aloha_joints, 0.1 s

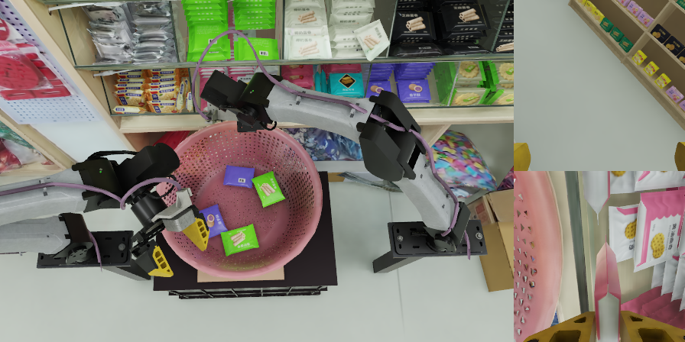R joints 61 133 113 -55 27 -32, 312 10 88, 52 -1 -86, 86 -1 52, 13. L joints -65 64 32 -25 71 23, -52 141 187, -78 -56 -26, -61 60 52, 83. Camera -173 -3 979, 34 1 -94, -3 -100 -2
[-1.130, 1.109, 0.566, -0.445, 1.247, 0.400, 0.88, 1.067, 2.319, 1.978, -0.954, 0.472, -0.559, 0.14]

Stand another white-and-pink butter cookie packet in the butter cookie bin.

[-1.130, 1.109, 0.566, -0.445, 1.247, 0.400, 0.89, 1.062, 2.327, 1.976, -0.965, 0.461, -0.550, 0.33]
